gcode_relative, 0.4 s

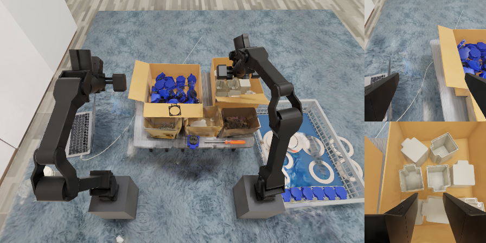R 488 -227 161, 50 0 -87, 2 -100 1, 31. L 350 306 277, 77 -1 -64, -2 -100 -1, 86. Camera -197 15 822, 55 0 -84, 0 -100 0

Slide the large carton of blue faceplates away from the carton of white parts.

T1 G91 G1 X-8.8 Y22.6 Z1.4 A0.2 B0.6 C-0.3 S31.9
